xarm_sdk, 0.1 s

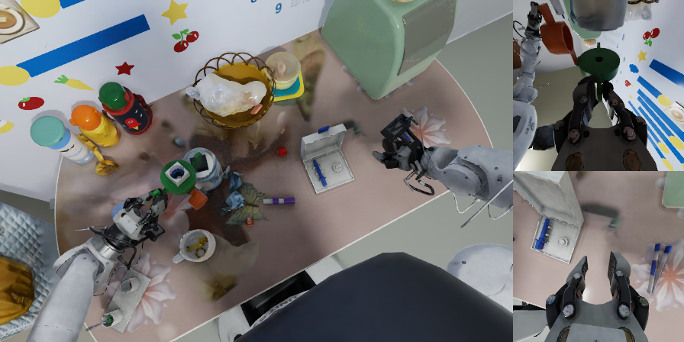R 260 -470 76, 63 15 -76, 13 -99 -9, 37. L 450 100 189, 23 -97 6, 97 23 0, 8. Camera 213 -20 914, 22 -14 -97, -54 -84 0
right.set_servo_cartesian([260.2, -469.8, 75.6, -173.4, -40.3, 3.5])
right.set_gripper_position(265)
left.set_servo_cartesian([450.1, 100.4, 188.6, -1.7, 86.7, -78.2])
left.set_gripper_position(60)

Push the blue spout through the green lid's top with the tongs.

right.set_servo_cartesian([259.6, -501.3, 70.9, -174.8, -37.6, 1.9])
right.set_gripper_position(271)
left.set_servo_cartesian([451.1, 100.2, 188.6, -0.3, 86.5, -76.8])
left.set_gripper_position(0)
